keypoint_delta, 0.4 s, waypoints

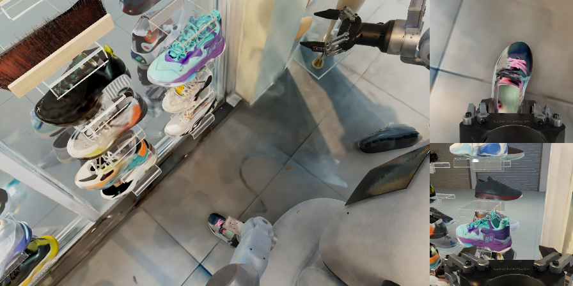R 226 609 590, -87 29 41, 43 1 90, 103. L 68 1295 200, -20 97 14, 47 -3 88, 55. Camera 1355, 0 91 42, 100 0 0

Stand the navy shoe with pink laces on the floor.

L505506494481501464519499534
